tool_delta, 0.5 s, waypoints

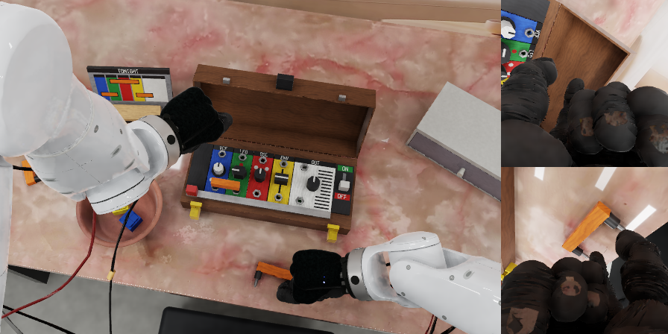R 91 907 132, -8 97 -24, 96 0 -29, 26, tips 12 -126 198, 8 -167 197, 8 -122 129, 21 -120 123, 31 -118 111. L -84 758 383, 10 99 14, 55 -17 82, 26, tips -7 123 188, -8 165 191, -1 122 126, 9 123 120, 18 125 101. Camera 957, 0 93 38, 100 0 0

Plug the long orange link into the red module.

R507501535500499500499r500500500 L500500500500500500503t501501500i500499500l500500500
